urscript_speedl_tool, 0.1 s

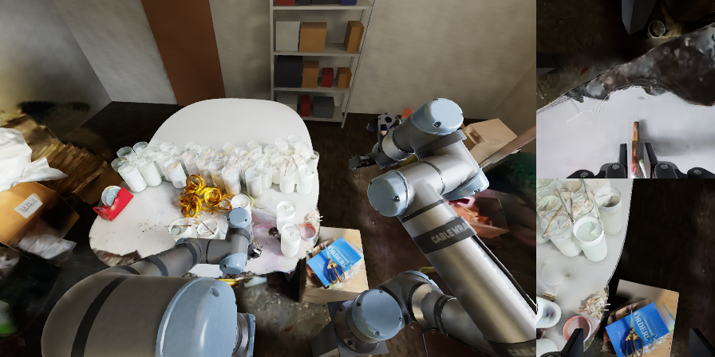R 313 506 509, -4 89 45, 100 0 9, 88. L -110 904 380, 0 100 0, -94 0 34, 18. Camera 925, -2 73 68, 100 2 0

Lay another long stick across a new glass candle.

speedl(in_tool([0.000, 0.000, 0.000, 0.00, 0.00, 0.00]), a=5) # right
rq_move(0) # right
speedl(in_tool([0.009, 0.003, 0.009, 0.00, 0.00, 0.00]), a=5) # left
rq_move(203) # left
